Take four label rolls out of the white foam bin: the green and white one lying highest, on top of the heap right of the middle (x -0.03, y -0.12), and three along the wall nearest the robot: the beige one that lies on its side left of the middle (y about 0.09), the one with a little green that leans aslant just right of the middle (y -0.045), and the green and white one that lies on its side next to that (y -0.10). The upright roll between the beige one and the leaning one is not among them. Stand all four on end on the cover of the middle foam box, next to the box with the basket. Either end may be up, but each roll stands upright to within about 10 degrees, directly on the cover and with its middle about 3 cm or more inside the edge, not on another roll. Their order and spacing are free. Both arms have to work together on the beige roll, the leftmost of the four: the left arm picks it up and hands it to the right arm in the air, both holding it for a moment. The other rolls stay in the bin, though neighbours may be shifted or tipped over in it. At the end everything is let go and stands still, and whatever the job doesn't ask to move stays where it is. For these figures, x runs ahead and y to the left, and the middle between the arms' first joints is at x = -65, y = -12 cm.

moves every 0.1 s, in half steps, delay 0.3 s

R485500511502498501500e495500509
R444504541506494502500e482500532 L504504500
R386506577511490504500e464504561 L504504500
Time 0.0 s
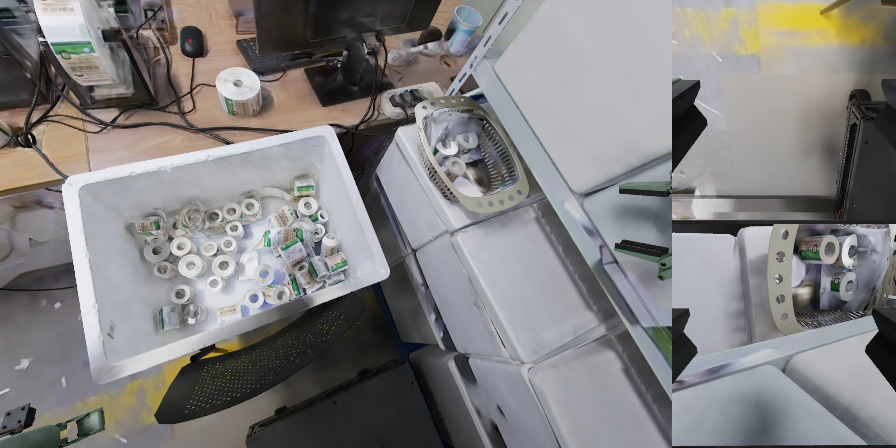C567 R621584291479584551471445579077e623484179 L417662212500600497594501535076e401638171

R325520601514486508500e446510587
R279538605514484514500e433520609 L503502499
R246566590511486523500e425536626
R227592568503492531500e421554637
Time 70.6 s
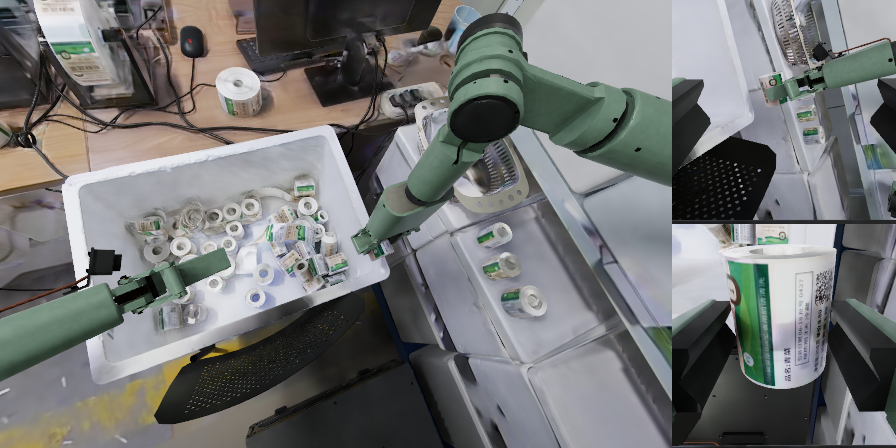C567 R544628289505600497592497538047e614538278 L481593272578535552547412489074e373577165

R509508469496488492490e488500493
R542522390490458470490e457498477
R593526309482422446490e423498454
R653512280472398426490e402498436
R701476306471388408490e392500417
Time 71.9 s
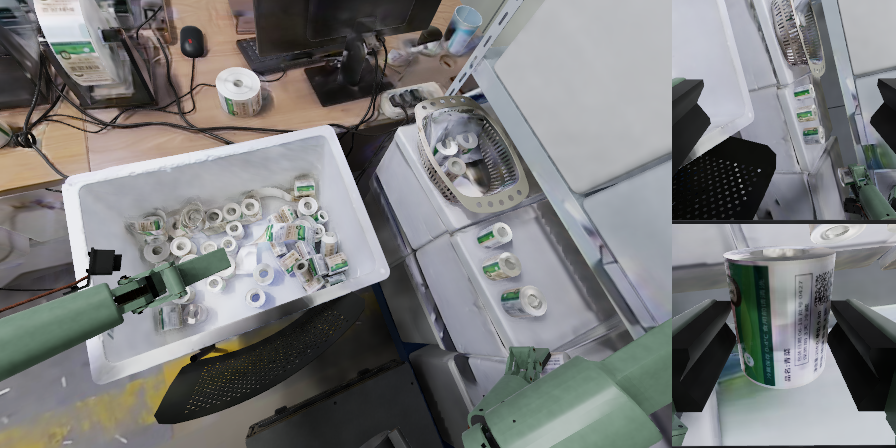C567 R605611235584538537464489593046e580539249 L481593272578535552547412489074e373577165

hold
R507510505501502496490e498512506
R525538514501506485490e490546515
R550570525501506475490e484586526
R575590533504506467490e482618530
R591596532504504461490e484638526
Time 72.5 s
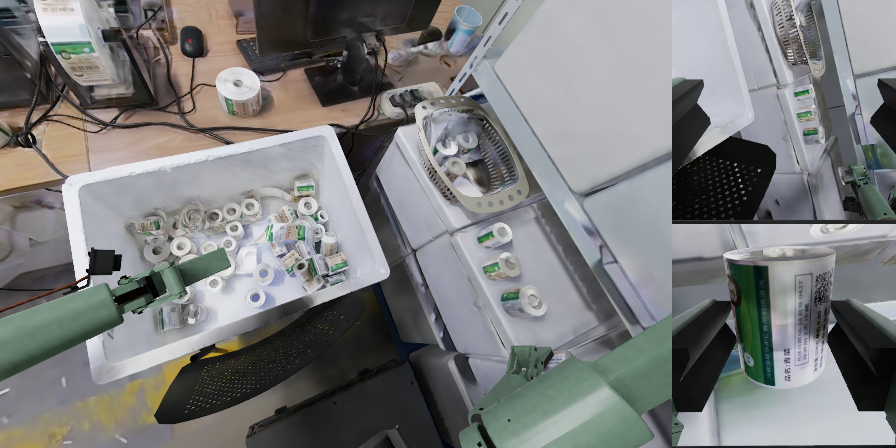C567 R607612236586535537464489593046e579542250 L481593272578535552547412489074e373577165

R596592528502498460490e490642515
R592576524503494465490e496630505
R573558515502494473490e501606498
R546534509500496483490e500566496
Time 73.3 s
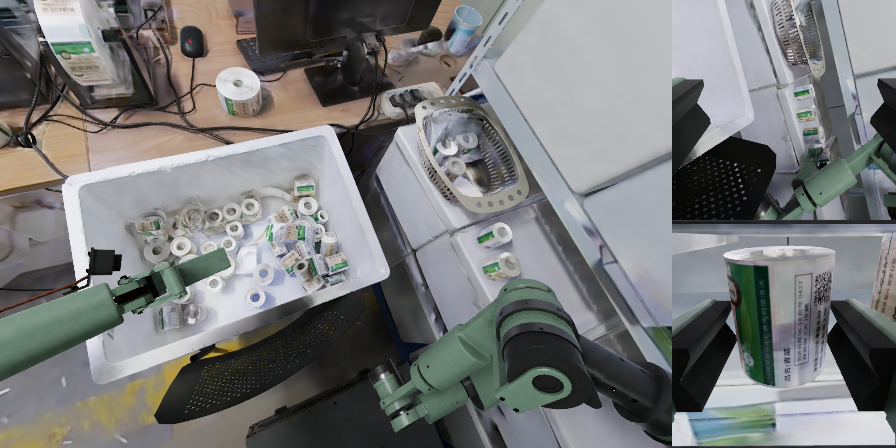C567 R636641246592496538462500592046e576584256 L481593272578535552547412489074e373577165

hold
R500502500
R500504500
R500504500e525532524
R500506500e533540532
R503508499
R502506501
R500504500e525532520
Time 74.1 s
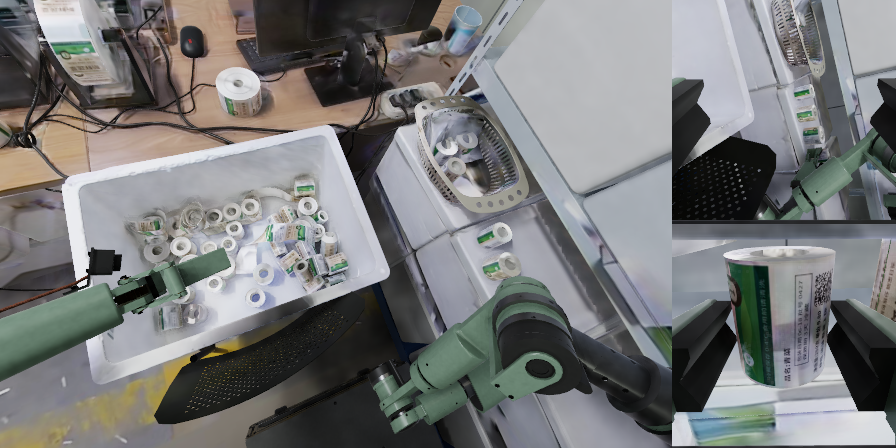C567 R636642246592495539461500592046e578588257 L481593272578535552547412489074e373577165

R500504500e531540525
R502504501
R500504500
R500504500e516522508
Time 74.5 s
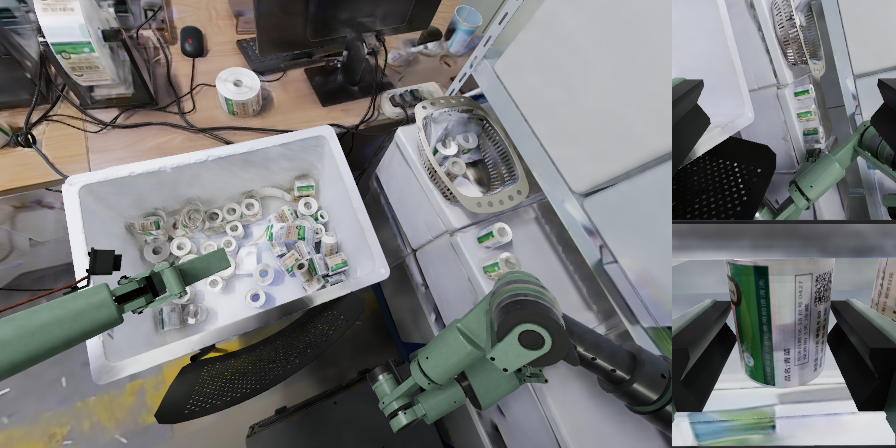C567 R636643246592495539461500592046e582593261 L481593272578535552547412489074e373577165

R500506500e519526511
R503508499
R500500500
R500500500
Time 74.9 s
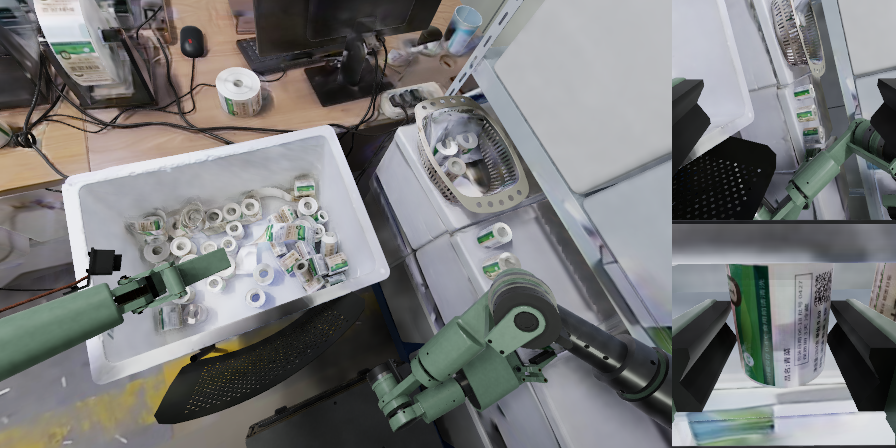C567 R636643246592494539461501592046e585597263 L481593272578535552547412489074e373577165

R500500500
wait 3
R501500498500500500516
R500500500500500500516
R500500500500500500513
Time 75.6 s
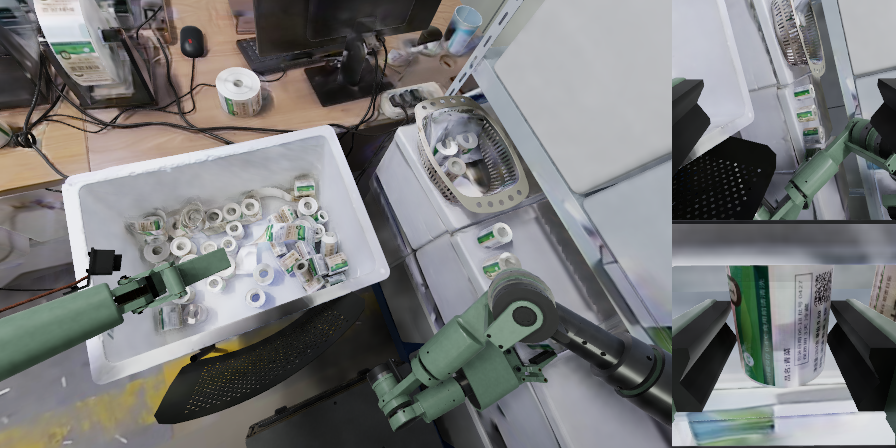C567 R636643246592494539461500592046e586598263 L481593272578535552547412489074e373577165

hold
R491492496e506508502
R481486493e501504498
R465472485
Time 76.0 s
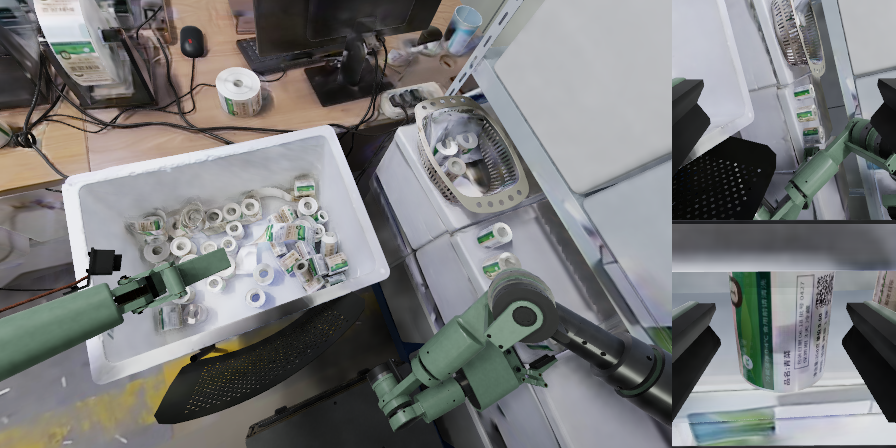C567 R636643246592495539461501592060e586598263 L481593272578535552547412489074e373577165

R448460478
R452462480
R463470486
R479484492
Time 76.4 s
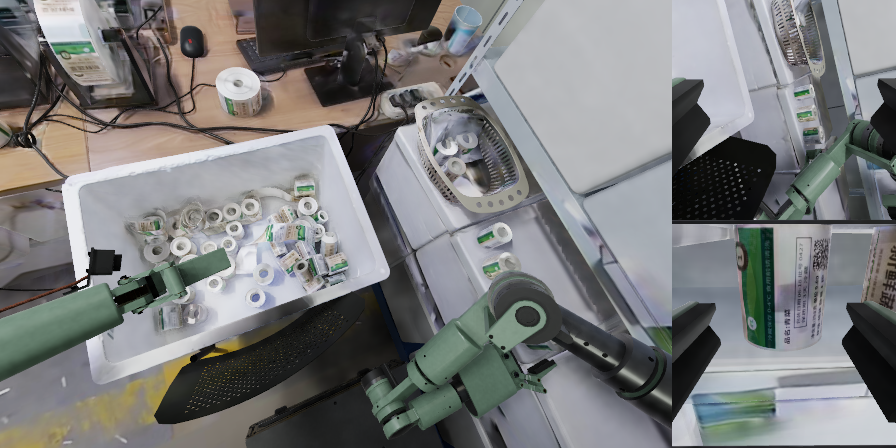C567 R630639243592495539461501592060e584597262 L481593272578535552547412489074e373577165

R494496498
hold
hold
hold
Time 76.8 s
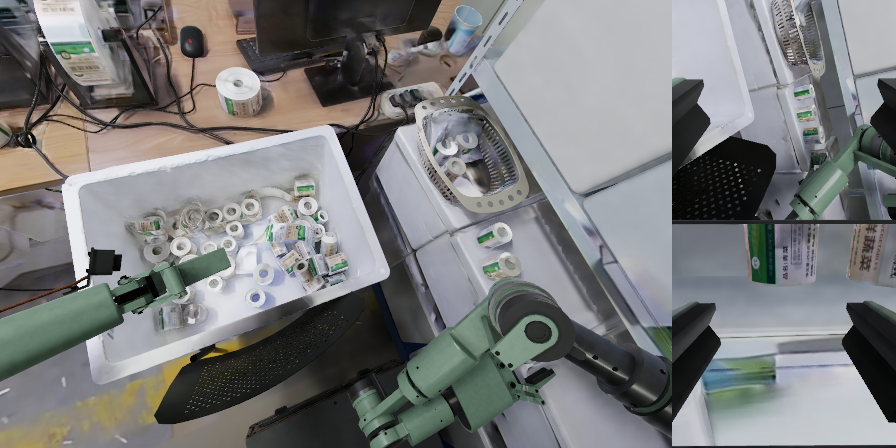C567 R624634241592495539461501592060e580594259 L481593272578535552547412489074e373577165

hold
hold
hold
hold
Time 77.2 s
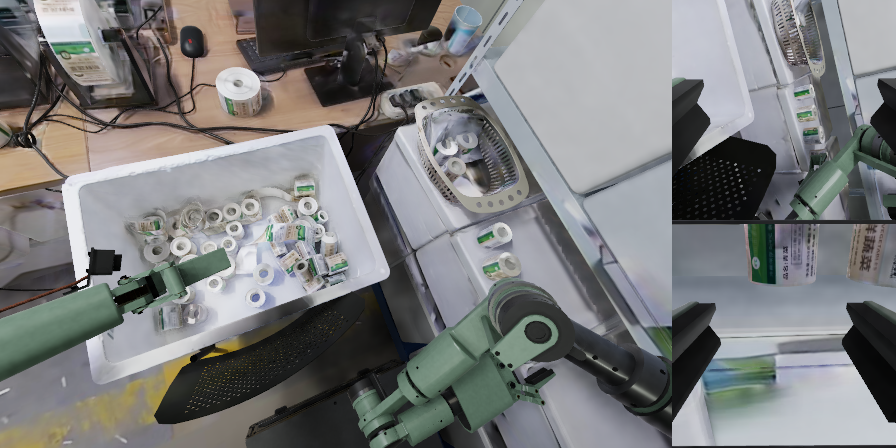C567 R624634241592495539461501592060e580594259 L481593272578535552547412489074e373577165

hold
hold
hold
hold
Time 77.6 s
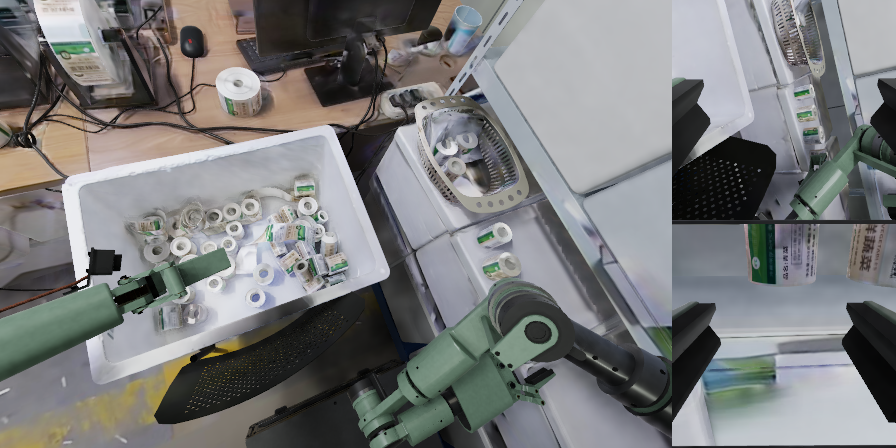C567 R624634241592495539461501592060e580594259 L481593272578535552547412489074e373577165

hold
hold
hold
hold
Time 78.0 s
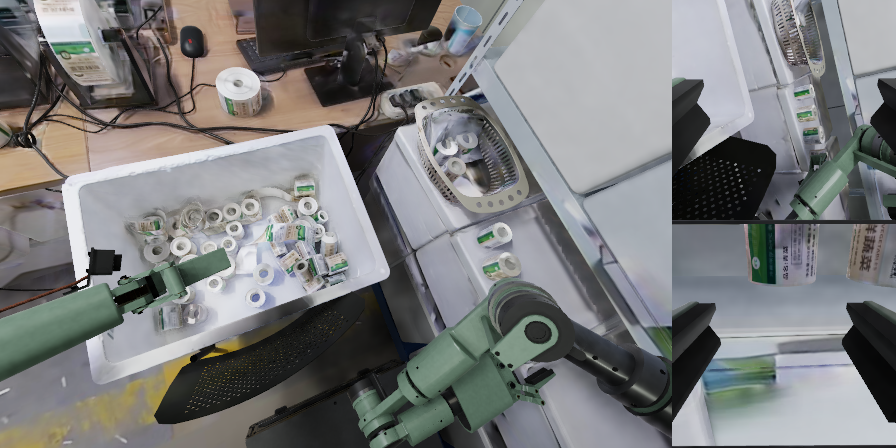C567 R624634241592495539461501592060e580594259 L481593272578535552547412489074e373577165

done
